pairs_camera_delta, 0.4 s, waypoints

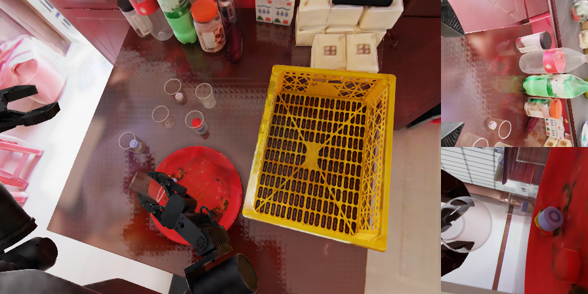R -205 101 634, -76 -42 49, -47 88 2, 50. L -474 -145 647, 55 -48 68, 81 50 -31, 103. Camera 722, -19 -29 -94

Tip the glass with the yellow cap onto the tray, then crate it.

R: position x=-2 y=+0 z=-7 rotation rx=+4.2 ry=+2.2 rz=-2.6 grip=-26
